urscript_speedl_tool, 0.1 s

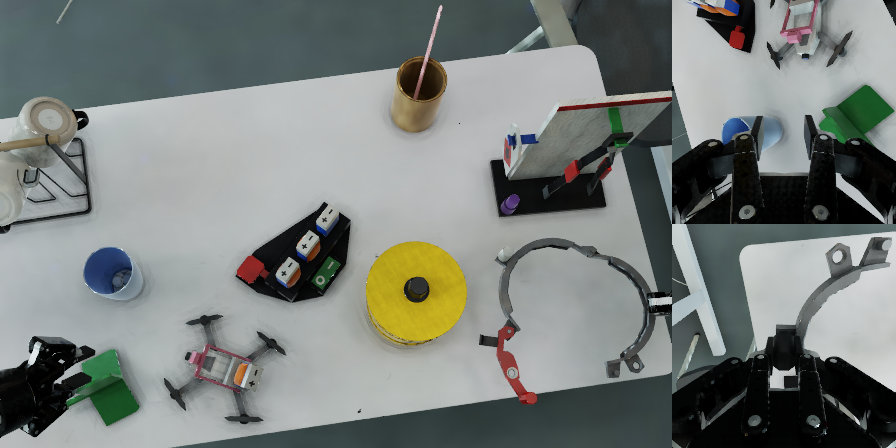R 478 1047 173, -1 100 8, -100 -1 -6, 23. L -349 1033 86, 43 81 40, -23 53 -82, 39. Camera 1219, 0 96 27, 100 0 0

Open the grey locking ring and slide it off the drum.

speedl(in_tool([-0.047, -0.006, 0.134, 0.00, 0.00, 0.00]), a=5) # right
rq_move(255) # right
speedl(in_tool([-0.085, 0.093, -0.010, 0.00, -0.10, -0.69]), a=5) # left
rq_move(138) # left
